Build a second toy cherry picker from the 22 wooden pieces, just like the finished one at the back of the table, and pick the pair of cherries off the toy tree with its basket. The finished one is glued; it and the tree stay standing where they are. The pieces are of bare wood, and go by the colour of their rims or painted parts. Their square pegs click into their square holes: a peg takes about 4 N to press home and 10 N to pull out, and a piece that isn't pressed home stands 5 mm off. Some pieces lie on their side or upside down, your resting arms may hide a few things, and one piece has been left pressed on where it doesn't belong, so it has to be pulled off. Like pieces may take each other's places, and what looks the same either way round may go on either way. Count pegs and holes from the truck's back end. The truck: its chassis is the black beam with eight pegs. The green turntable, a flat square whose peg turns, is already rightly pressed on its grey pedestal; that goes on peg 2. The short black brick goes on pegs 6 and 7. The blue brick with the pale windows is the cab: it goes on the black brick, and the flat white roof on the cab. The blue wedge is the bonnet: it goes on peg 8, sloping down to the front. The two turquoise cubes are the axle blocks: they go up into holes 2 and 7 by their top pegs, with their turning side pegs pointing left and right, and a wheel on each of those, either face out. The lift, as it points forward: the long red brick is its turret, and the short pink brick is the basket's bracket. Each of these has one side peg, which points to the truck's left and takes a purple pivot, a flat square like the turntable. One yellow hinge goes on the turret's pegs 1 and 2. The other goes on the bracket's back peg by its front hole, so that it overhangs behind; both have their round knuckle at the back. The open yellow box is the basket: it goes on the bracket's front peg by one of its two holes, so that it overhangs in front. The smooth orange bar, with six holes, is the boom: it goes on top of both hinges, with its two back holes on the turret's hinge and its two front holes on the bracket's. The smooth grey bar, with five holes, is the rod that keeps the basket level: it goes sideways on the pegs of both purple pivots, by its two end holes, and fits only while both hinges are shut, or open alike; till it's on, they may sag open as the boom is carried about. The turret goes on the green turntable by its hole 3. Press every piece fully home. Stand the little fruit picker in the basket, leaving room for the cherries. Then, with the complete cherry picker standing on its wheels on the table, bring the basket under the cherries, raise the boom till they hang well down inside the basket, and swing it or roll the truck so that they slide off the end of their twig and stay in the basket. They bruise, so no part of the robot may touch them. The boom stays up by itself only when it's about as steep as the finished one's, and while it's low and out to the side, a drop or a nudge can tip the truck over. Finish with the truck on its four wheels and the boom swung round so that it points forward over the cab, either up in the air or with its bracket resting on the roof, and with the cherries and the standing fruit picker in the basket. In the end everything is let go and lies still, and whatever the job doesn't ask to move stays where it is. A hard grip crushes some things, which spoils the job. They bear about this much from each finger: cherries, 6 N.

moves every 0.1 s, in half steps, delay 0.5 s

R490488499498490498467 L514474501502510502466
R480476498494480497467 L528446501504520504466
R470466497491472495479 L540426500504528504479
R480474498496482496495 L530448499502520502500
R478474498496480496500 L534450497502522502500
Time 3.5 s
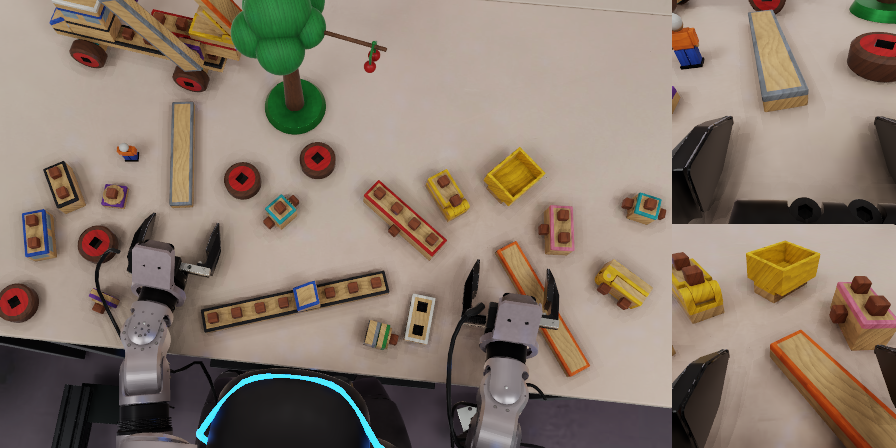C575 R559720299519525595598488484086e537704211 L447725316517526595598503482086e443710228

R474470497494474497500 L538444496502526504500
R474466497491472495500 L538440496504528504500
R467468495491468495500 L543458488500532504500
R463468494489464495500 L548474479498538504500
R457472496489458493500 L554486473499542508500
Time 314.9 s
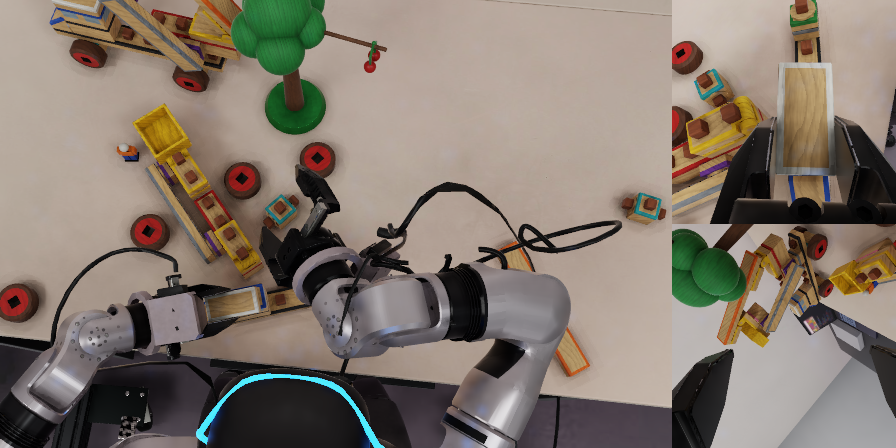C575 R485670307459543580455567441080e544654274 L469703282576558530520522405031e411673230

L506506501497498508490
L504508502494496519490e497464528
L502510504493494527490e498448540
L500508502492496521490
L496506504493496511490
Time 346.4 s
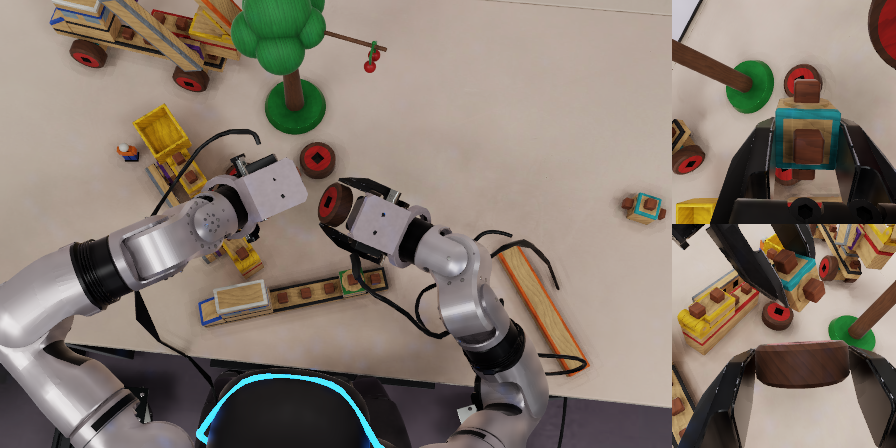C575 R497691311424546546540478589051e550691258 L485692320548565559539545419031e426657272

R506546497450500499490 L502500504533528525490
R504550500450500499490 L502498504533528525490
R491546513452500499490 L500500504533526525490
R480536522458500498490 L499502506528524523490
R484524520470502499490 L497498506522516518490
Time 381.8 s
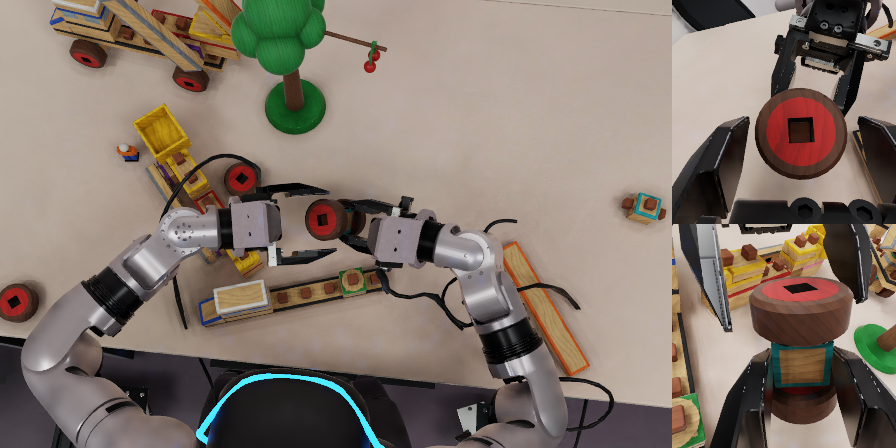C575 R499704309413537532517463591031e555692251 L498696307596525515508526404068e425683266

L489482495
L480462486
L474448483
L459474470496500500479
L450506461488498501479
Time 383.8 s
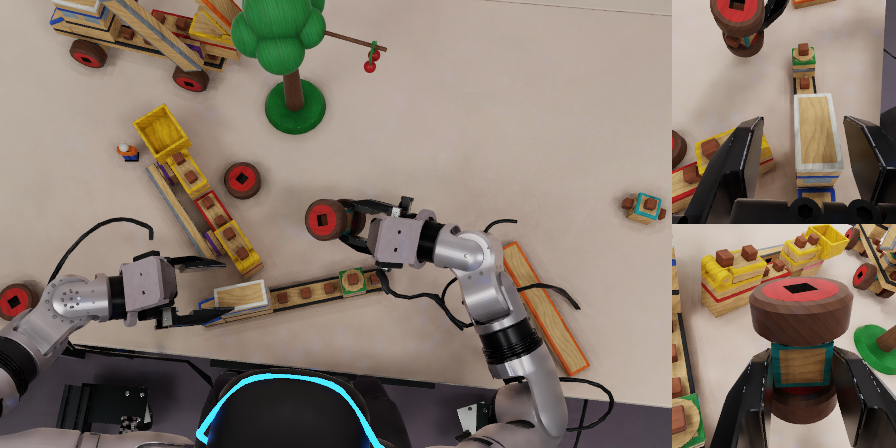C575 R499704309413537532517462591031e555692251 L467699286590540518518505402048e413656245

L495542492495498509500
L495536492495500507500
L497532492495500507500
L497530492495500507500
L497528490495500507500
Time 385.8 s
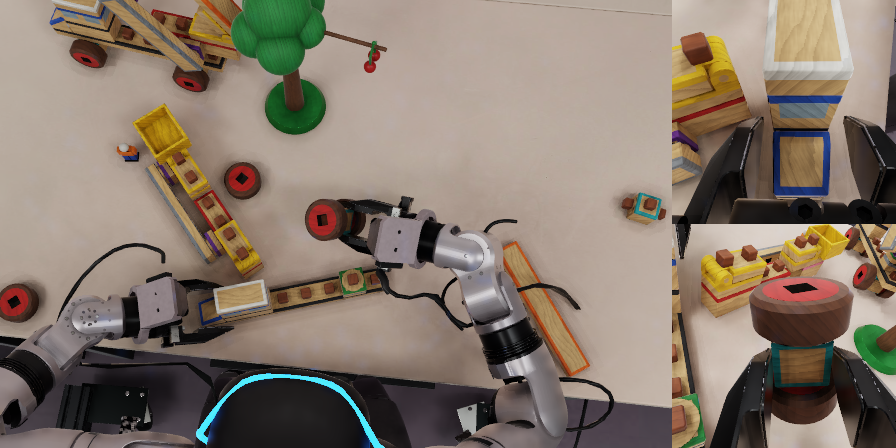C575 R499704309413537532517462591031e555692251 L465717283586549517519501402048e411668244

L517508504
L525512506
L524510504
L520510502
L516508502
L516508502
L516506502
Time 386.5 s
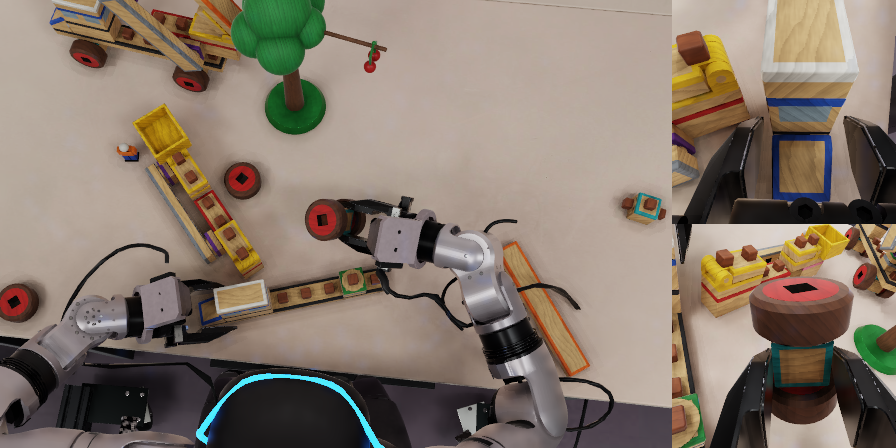C575 R499704309413537532517462591031e555692251 L467718284586549517519500402048e411669244

L514504503
L512502501
L510502501
L508500501500502500460
L506500501500502500460
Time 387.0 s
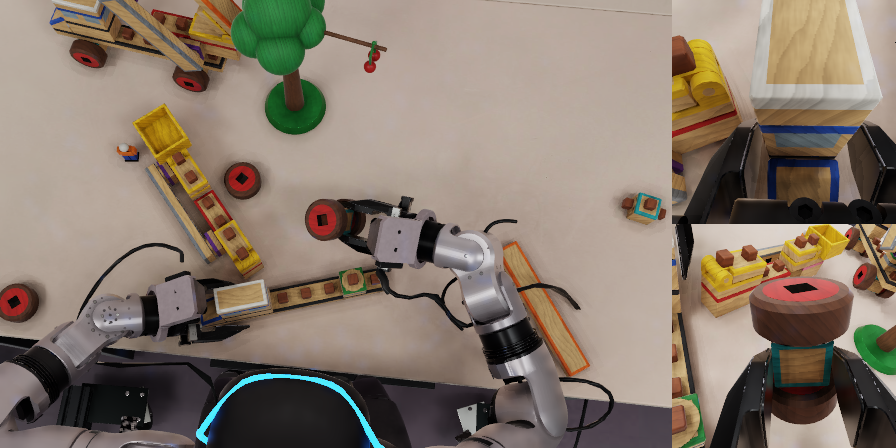C575 R499704309413537532517462591031e555692251 L470720284585549517520500402048e412673245

L506498499500502500465
L504500498500502500469
L504498498500502500469
L504500498500502500469
hold
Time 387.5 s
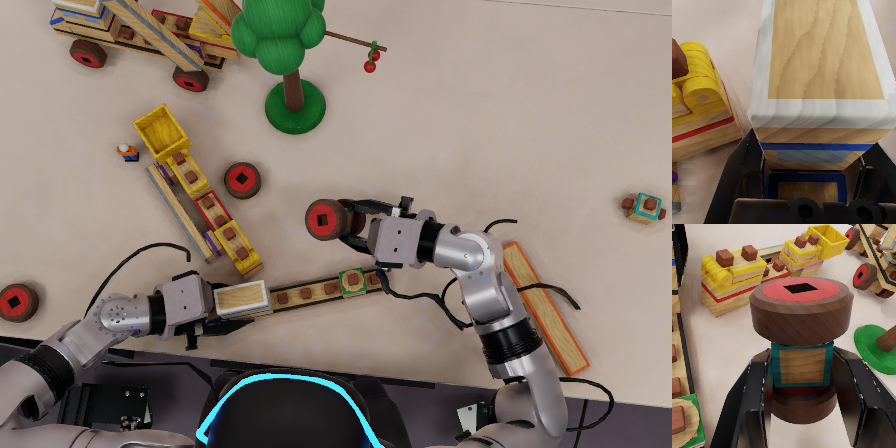C575 R499704309413537532517462591031e555692251 L471721285585550517520501402031e412674246

hold
hold
hold
R508484499509512507490
R518470500518522514490
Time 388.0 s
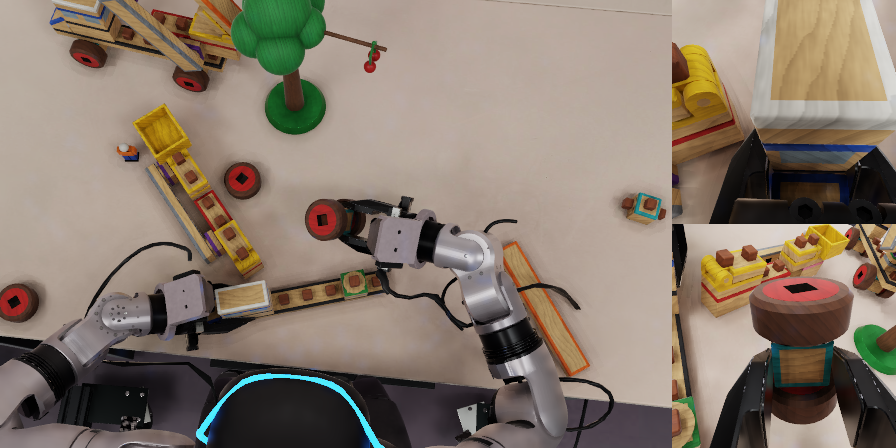C575 R499704309413537532517462591031e555693250 L472721285585550517519501402031e412674246

R526460497526530519490
R528458497530530521490
R529464489532530523490
R530472483532530523490
R532478475530532523490
R533480471530532521490
R535482464528530523490
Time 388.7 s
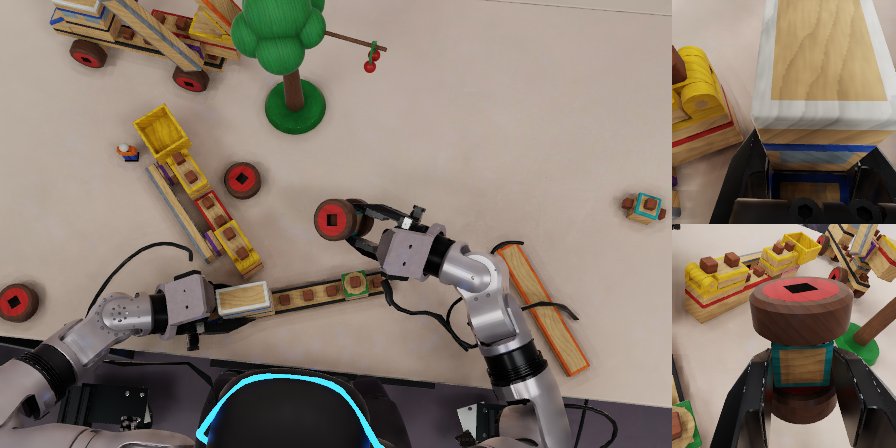C575 R503701308416524548535456583031e556695242 L472721285585550517519501402031e412674246

R536484456528530523490
R539486450528530523490
R541490446526530523490
R542490439524530524490
R544492433523530526490
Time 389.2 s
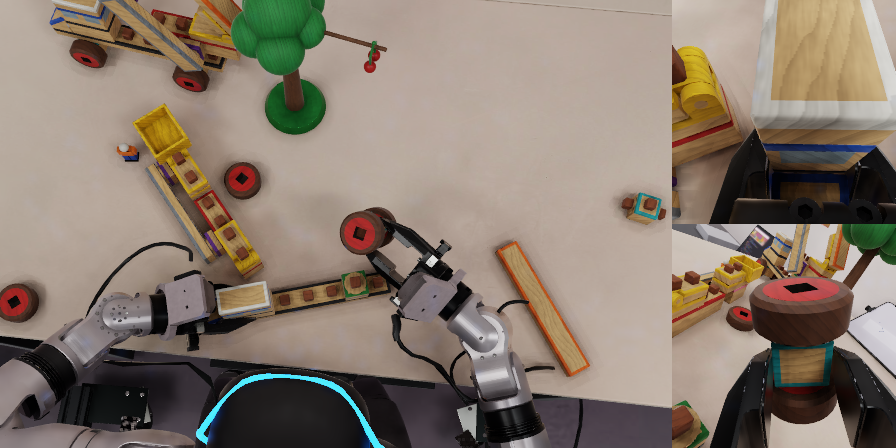C575 R511698303429499570562451561031e552700225 L472721285585550517519501402031e412674246

R533488446521530526490
R522484460519530526490
R508488479512518517490
R499496488505506508490
R495504494 L506470503498496498490
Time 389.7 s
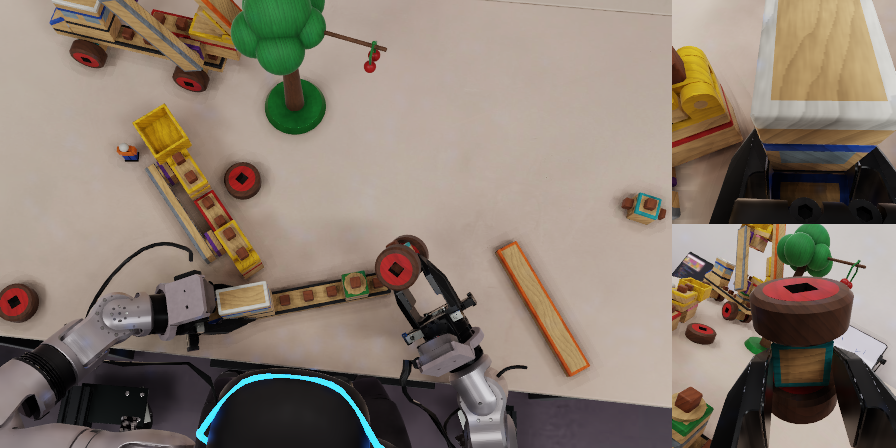C575 R521696291451474583583455534031e544701210 L472721285585550517519501402031e412674246

R495506494 L513440507496492496490
R495506494 L519416512497490492490
R496506496 L520430516501490490490
R494504497 L528432515499488488490
R496504498 L532428521495484486490
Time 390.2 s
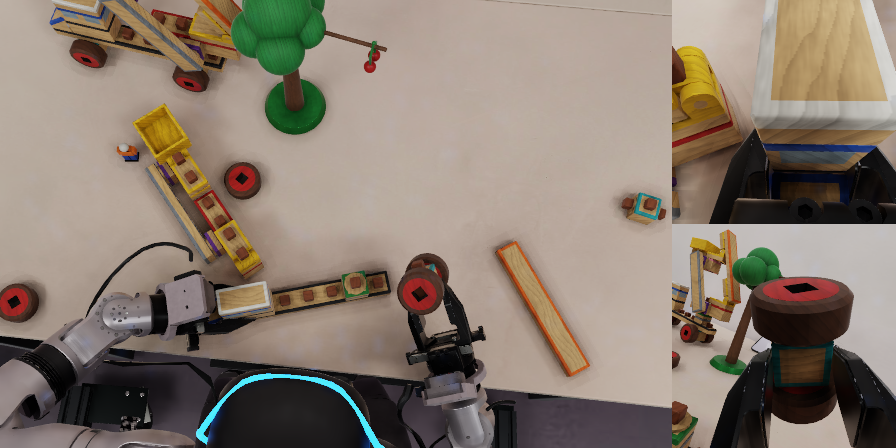C575 R525693287466461586590462519031e537701205 L472720284585550516518500402031e412672246

L540414522494480484490
L530438517495484488490
L538450520488484483490
L551452527481482476490
L545460524486486479490
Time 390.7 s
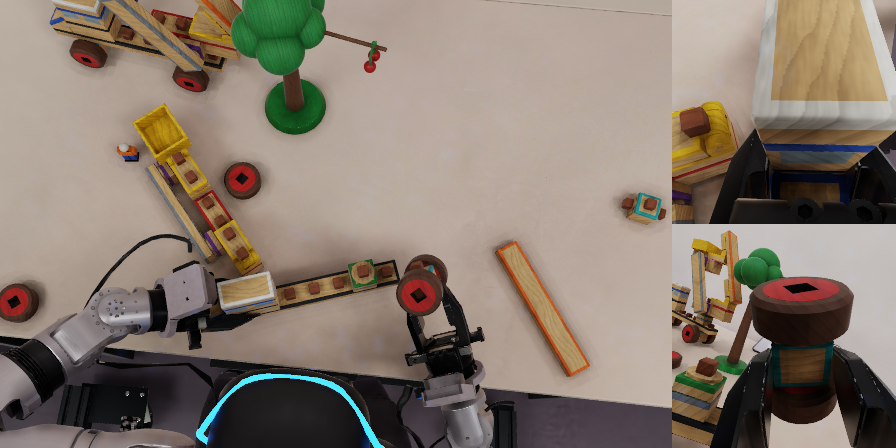C575 R524694287466462586591462519031e537701205 L476707285585548519524495403031e412665246

L542478522480488480490
L549490525475488474490
L561490530471490467490
L555498531467490469490
L551494531469496469490
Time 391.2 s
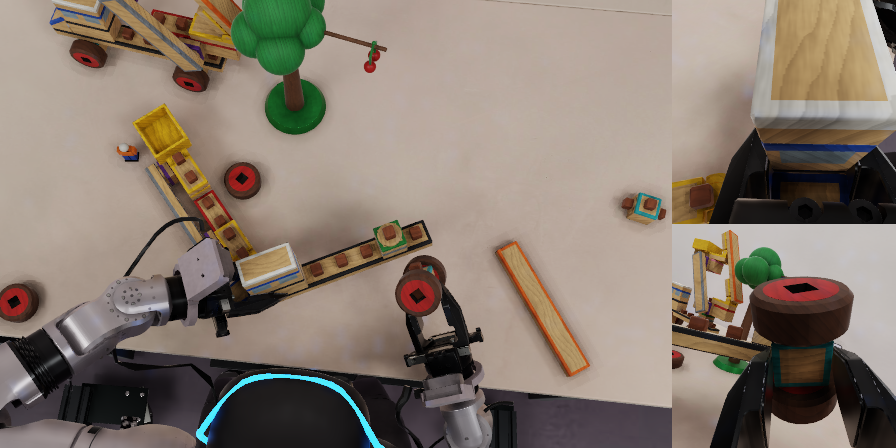C575 R524694287466462586591463519031e537701205 L486695289589539524533482407031e413667250

L549490529469502469490
L547488529469506469490
L547488525469508467490
L545484526471510467490
L543482524471512467490
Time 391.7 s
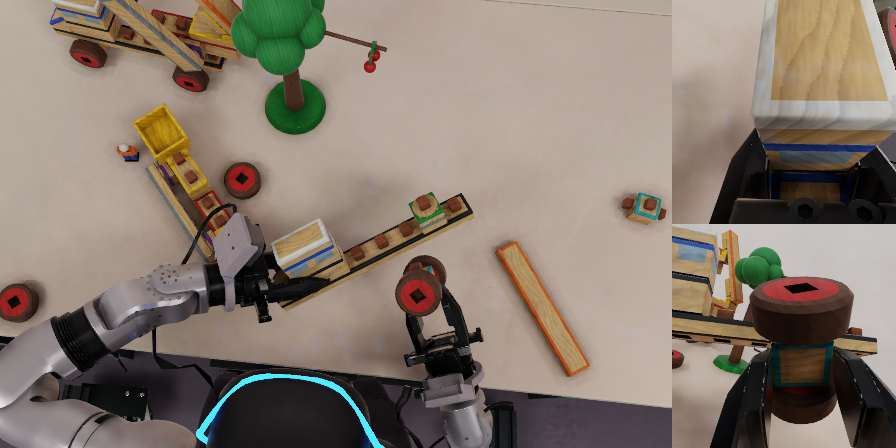C575 R524694287466462586591463519031e537701205 L498695293595524521530456415031e418680258

L541476524473516469490e557530528
L536474520473520469490e559526528
L522474518484512478490
L514474521488510481490
L518470514488512481490
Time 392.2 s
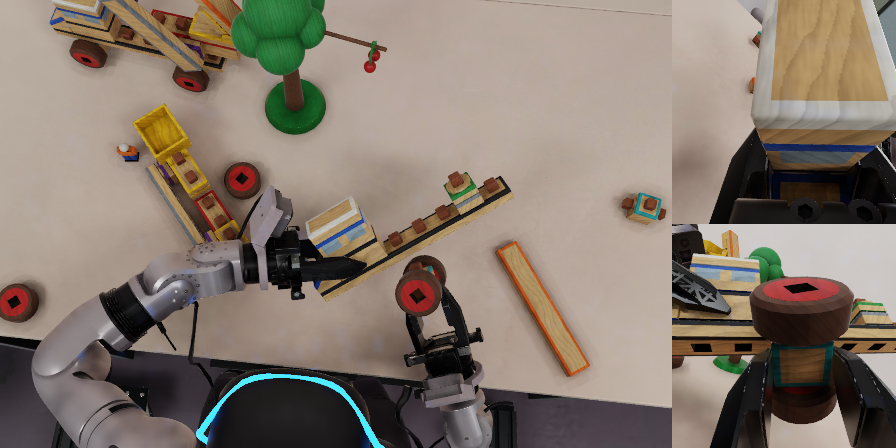C575 R524694287466462586591463519031e537701205 L509694298599505510510432427031e428689265

L522468514486514479490
L513478509490510485490
L511480507491508487490e529508507
L513476507493508487490e531508507
L513472509492510485490
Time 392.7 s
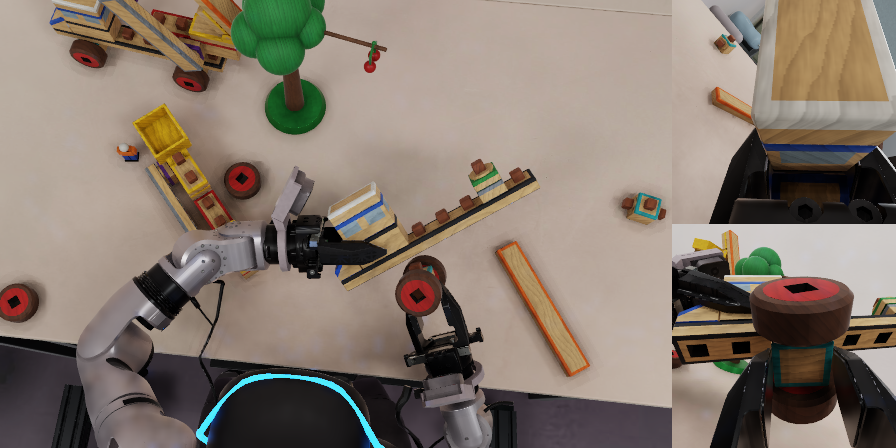C575 R524694287466462586591463519031e537701205 L515691300599490498491422439031e437693269

L509474513493508487490
L513474511492510485490
L511476507497506488490
L506484503499504492490
L502486500
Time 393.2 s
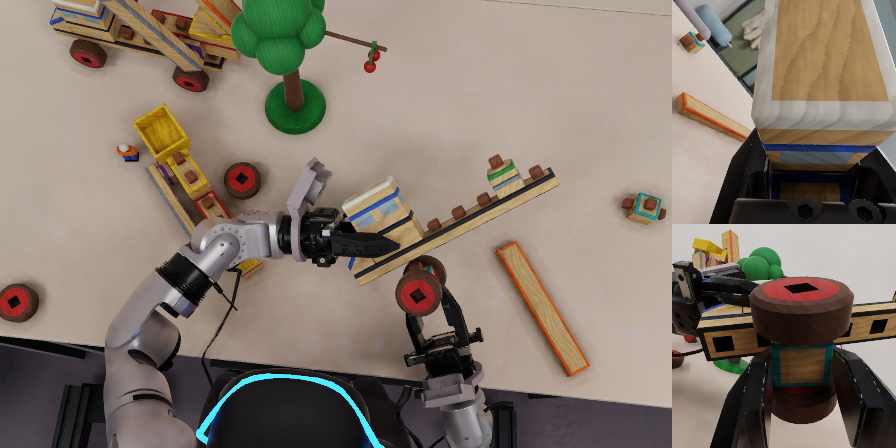C575 R524694287466462586591463519031e537701205 L518690301598481492480417448031e444693272

L504484500
L504482500
L504482500
L502486500
L502488500
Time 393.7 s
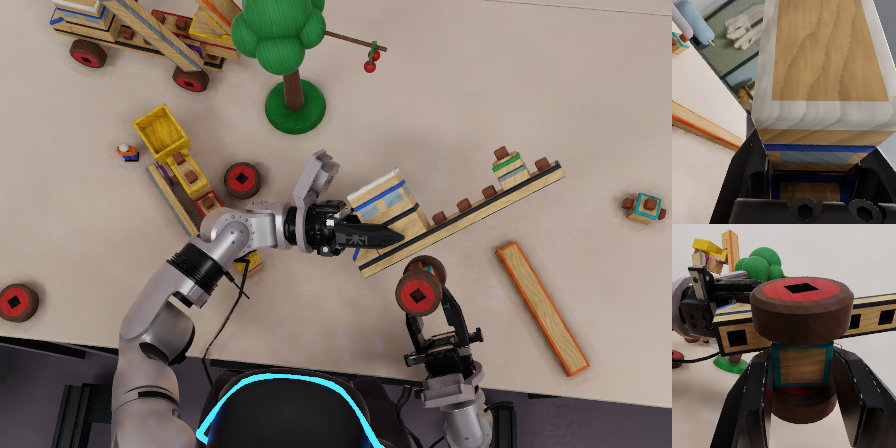C575 R524694287466462586591463519031e537701205 L519689302596476490474416452031e447693274

L500490500
L500494502
hold
hold
hold
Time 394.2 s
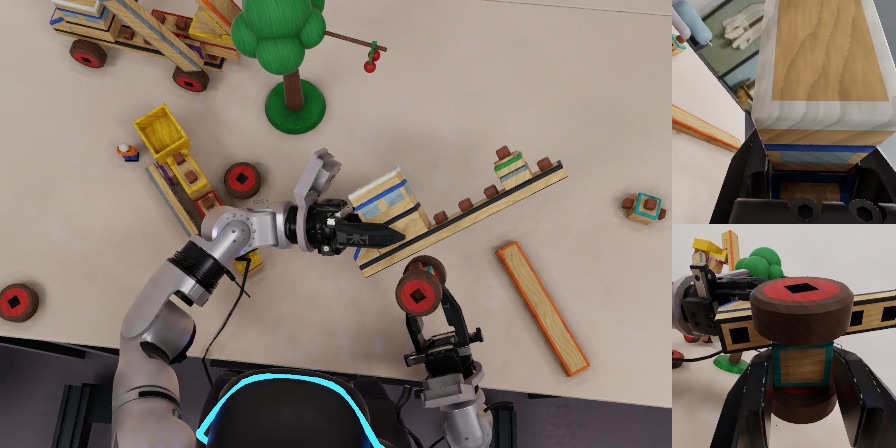C575 R524694287466462586591463519031e537701205 L520687302596475489473417452031e448692274

hold
hold
hold
hold
hold
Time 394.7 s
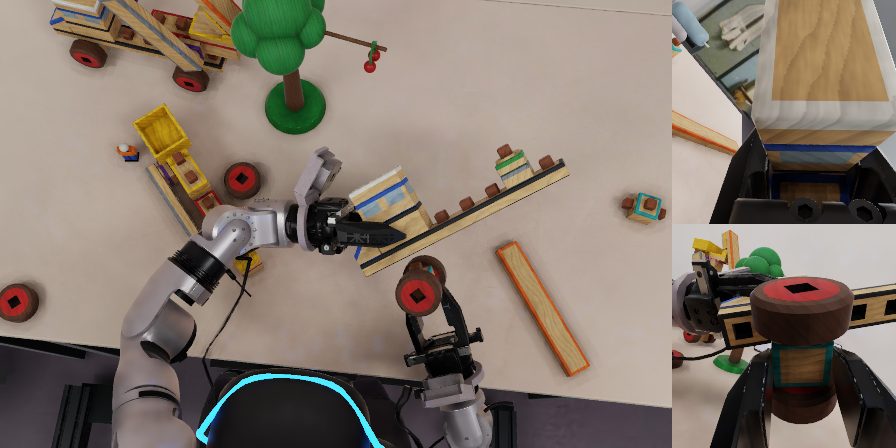C575 R524694287466462586591463519031e536701205 L520687303596474489472417452031e448692274

R494498503500502498490
R488498505498506498490
R484496506498506496490
R482496506497506494490
R486498505499504494490
R489496507
R489494509
R491492507
R494494505
R496494502
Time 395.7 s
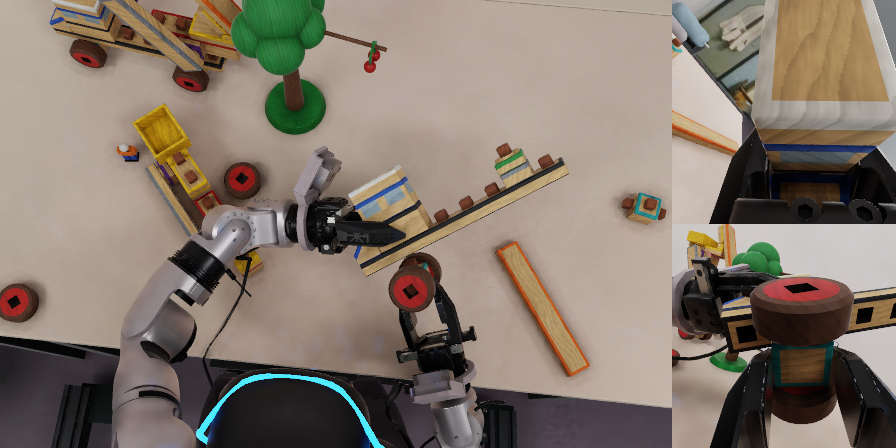C575 R522693288469464588591461516031e534702204 L520687302596474489472417451031e448692274

R496494500
R496494500
R498498502
R500502504
R503508506
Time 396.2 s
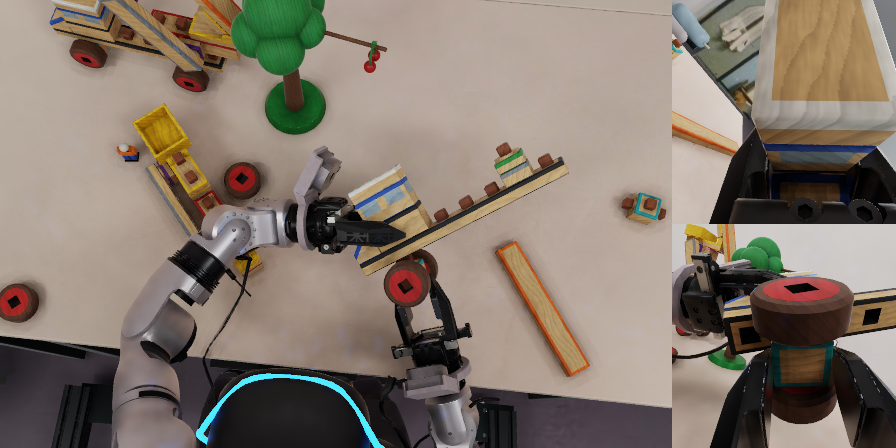C575 R521694289469465588590460516031e533702204 L520686303596474489472417451031e448692274

R503512508
R500506504
R498500498 L502498496
R498498496 L502498496
R493494495 L502498496
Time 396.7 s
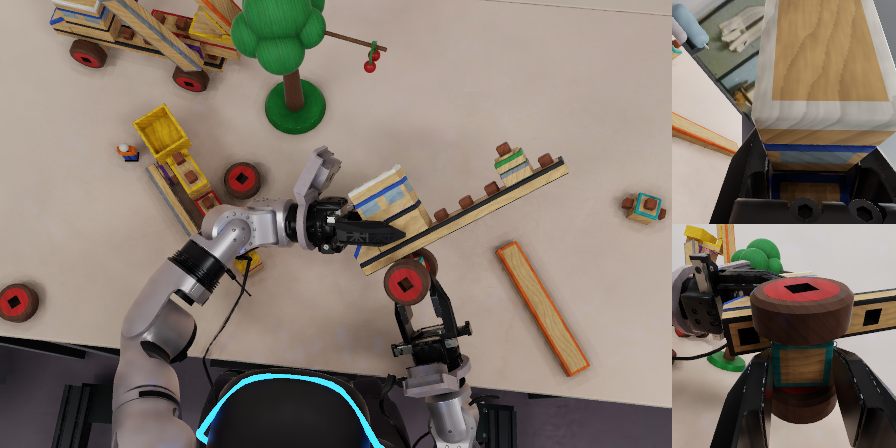C575 R521694290469464588590460515031e533702205 L520686303596474489472417451031e448692275

R491490493
R491490493
R490498497
R488504499
R488510499
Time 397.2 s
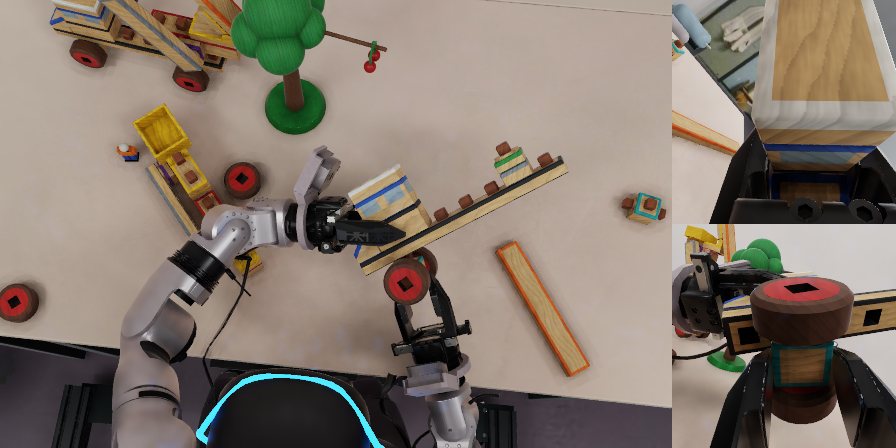C575 R521694290469464588590460515031e533703205 L520687303596474489472417451031e448692275

R488508499
R492504499
R494502501495486494490
R496500502491476489490
R499500506488470485490
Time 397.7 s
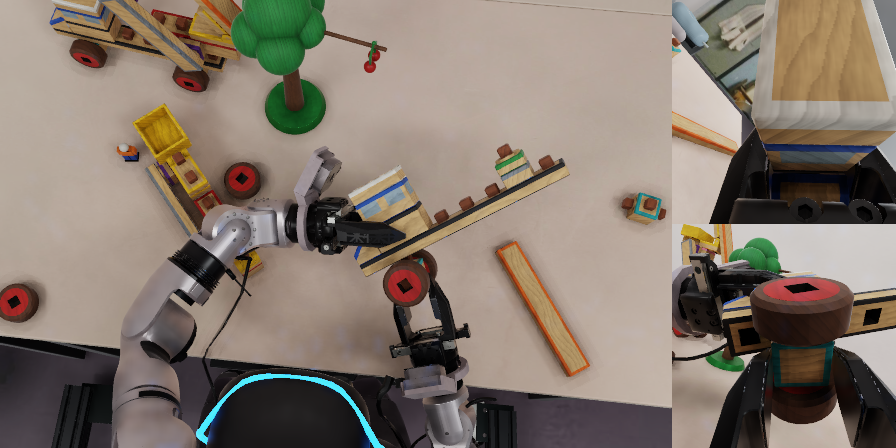C575 R520694289470464588591461514031e533702204 L520686302596474488472417452031e448692275

R501498508488470485490
R501498506491478489490
R500500504493486495490
R502498504498494498490
hold
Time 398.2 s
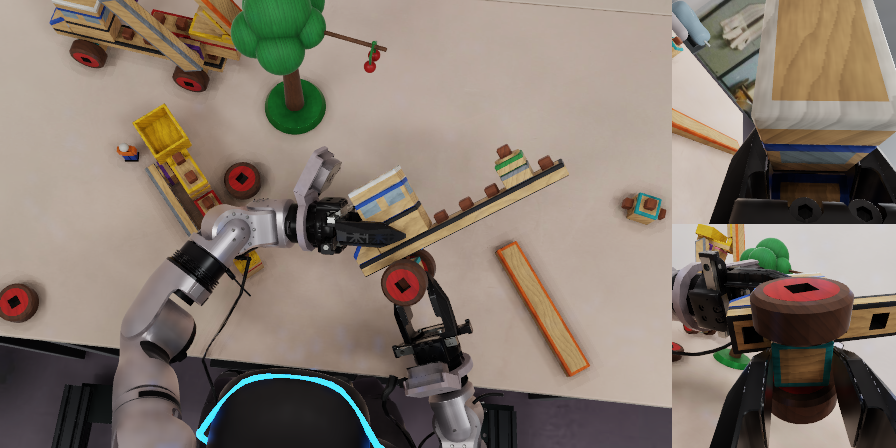C575 R521694290461468586587456523031e537702206 L519687303596475489472417451031e448692275

hold
hold
hold
hold
hold
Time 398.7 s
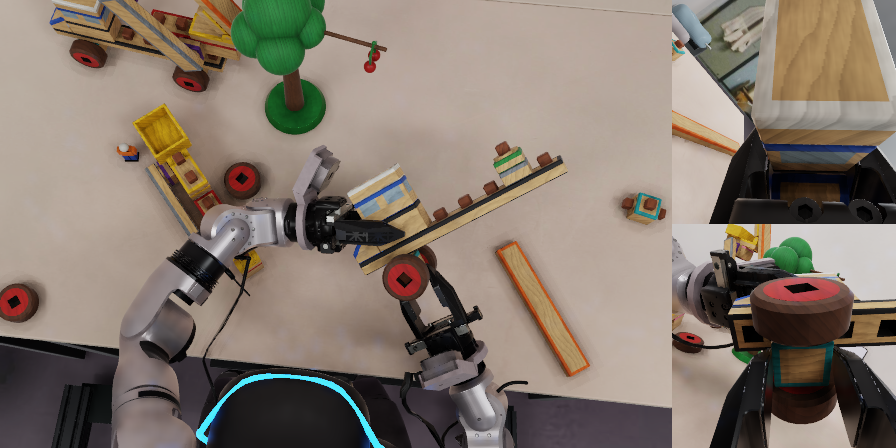C575 R521693291451473583582453533031e543700208 L519686303596474490472417451031e448692275

hold
hold
R498498502 L502502496
R496498502502498502490 L503502492500502500490
R494496505 L505504487500504502490
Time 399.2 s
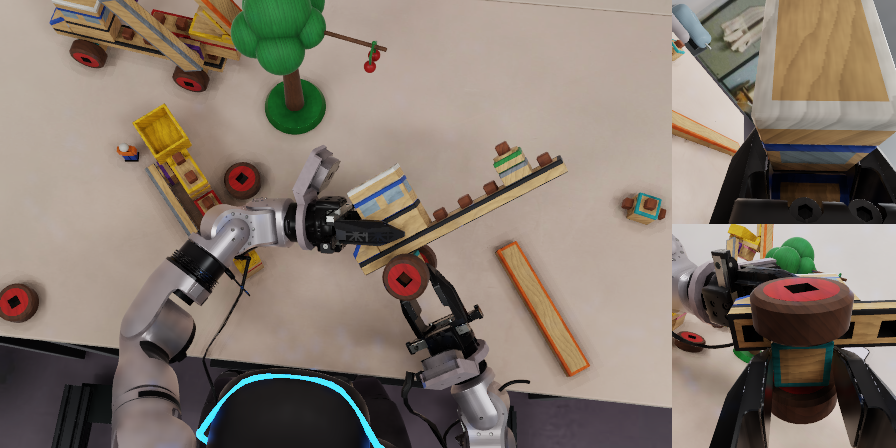C575 R521693291450473583581453534031e544700208 L519687303596474489472417451031e448692274

R492494505504496502490 L507506485498506502490
R492494505 L508508483498508502490
R493494507504496502490 L508510483498508502490
R492494505 L508510481498508502490
R494494503 L510508483498506502490
R494494501 L510508481498508504490
R494494501 L510508481498508504490
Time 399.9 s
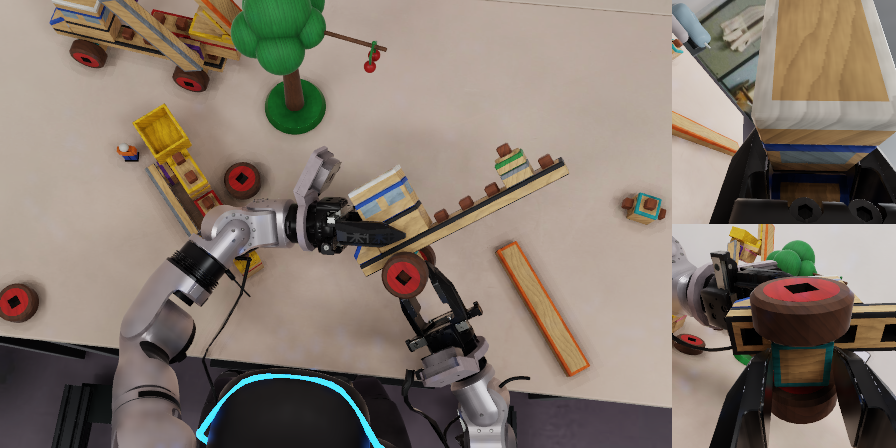C575 R521693292449472582581452534031e544701209 L520686303596474489472417451031e448692274

R494494501 L510508481498508502490e510510495
R494494501 L510508481498508502490
R494494501 L508508481498508502490
R492494501 L508508479498508504490
R492494501 L508508481498508502490
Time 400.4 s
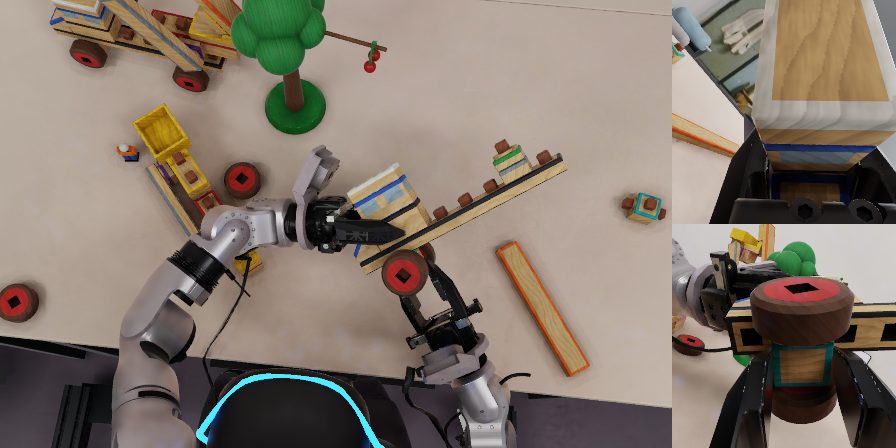C575 R521693292449472581581452534031e544701210 L519686303596474490472418450031e448692274

R492494501 L510508481498508502490
R494494501 L510510481498508502490
R494494501 L510508481498508502490
R498498498500500502490 L503506494500506502490
R503500494 L497502506502502502490
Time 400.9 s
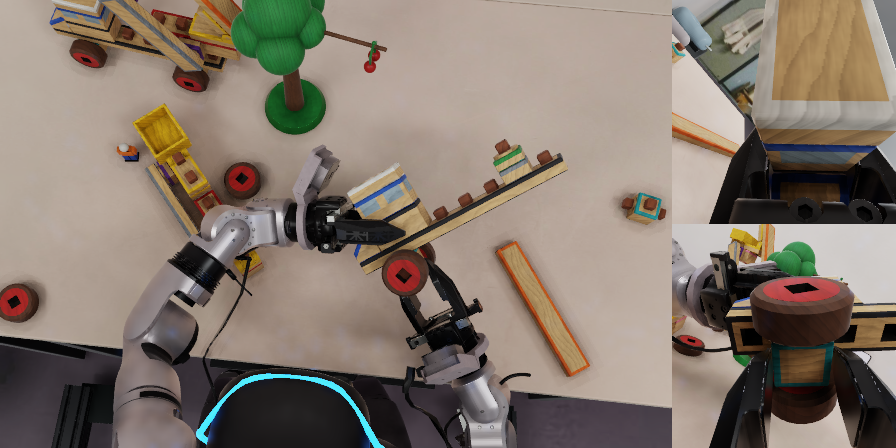C575 R520693292449472581581452534031e544701210 L519686303596474490472418450031e448693274

R504500496 L498502504
R502498496
R500500498498500502518
R500498498498500500518
R500498498498502500516
L496502502
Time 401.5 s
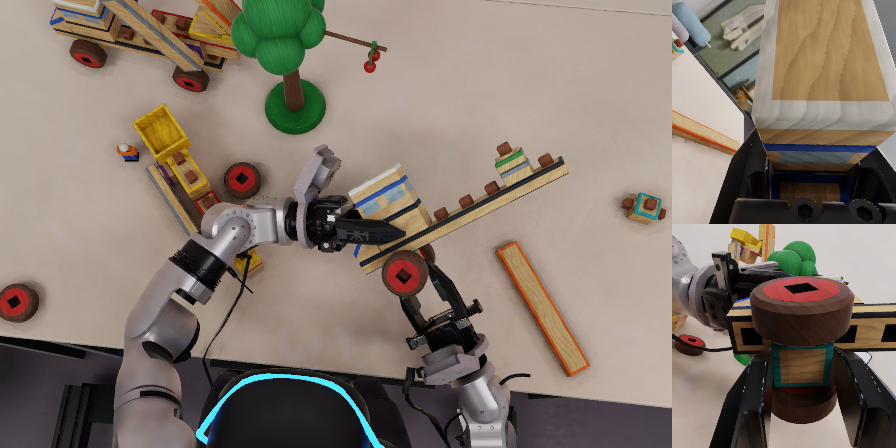C575 R521693292449472581581453535031e544701210 L520686303596474488472417451031e449692274

R504500500 L496500502
hold
hold
R507504491
R512508483
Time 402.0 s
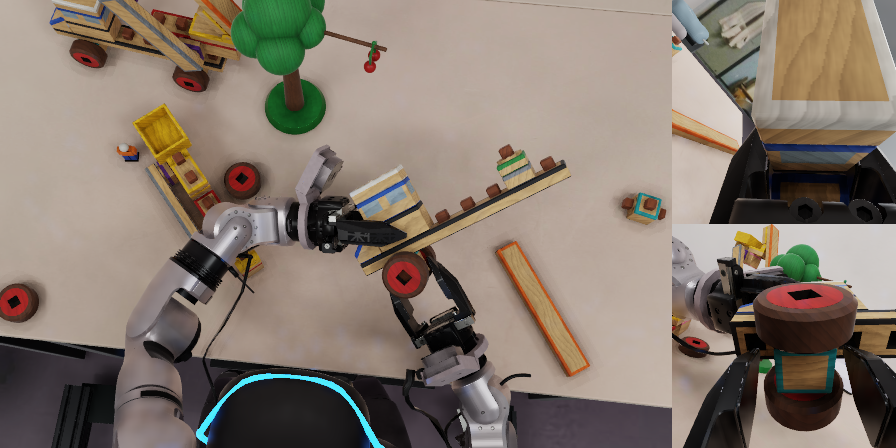C575 R520692291448472581581453535048e544701210 L520687303596475488472417451031e449692275

R522512464
R531518453
R546494475500498502500 L483504510507496509490
R557468504500496502500 L464508520514492519490
R554460521498496502500 L460510522516490522490
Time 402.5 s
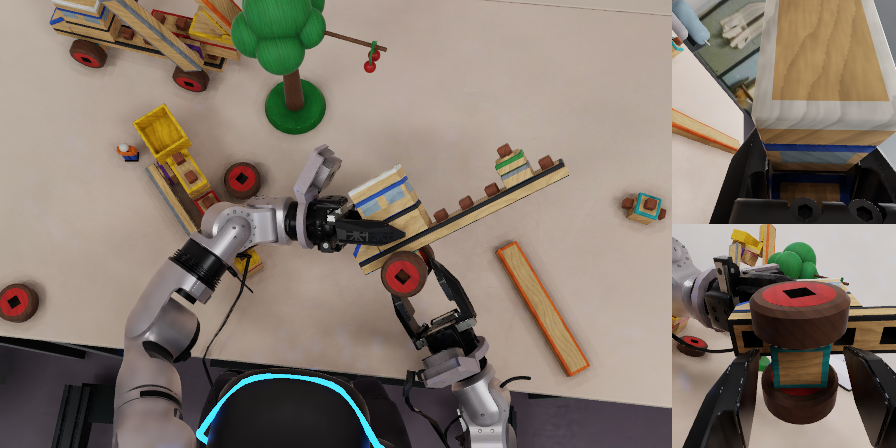C575 R521693290449472581581453535048e545700208 L520687303596475488472417451031e448692275

R563472528 L462510520516490522490
R572482533 L458508520519488524490
R574492533 L458508522516488522490
R576500533502506502500 L458506522518490522490
R580508532504508500500 L458508524519490524490
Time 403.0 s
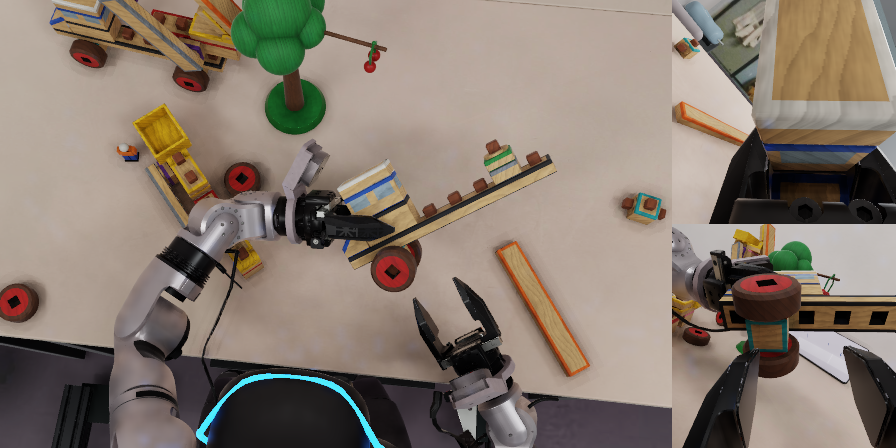C575 R530692286447474580580453538048e549696207 L514688306598484490481418445031e445690275

R575508531506508499500 L458508524519490524490
R552506517502506500500 L454508519521494526490
R529502505 L447508515525496530490
R512498501 L441508510530502535490
R508494501 L446506501530506535490
